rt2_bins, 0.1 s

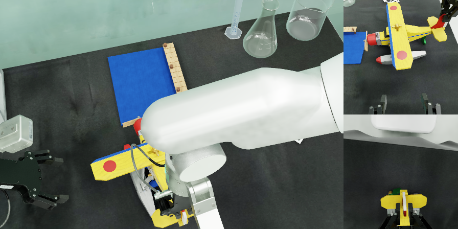R 328 -11 130, 1 1 -100, -14 99 0, 14. L 442 194 107, 3 -72 -69, -100 -3 -1, 66. Camera 98 64 821, 51 -12 -85, -23 -97 0

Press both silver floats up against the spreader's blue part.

0 129 127 134 128 128 127 202 128 119 120 125 128 131 25
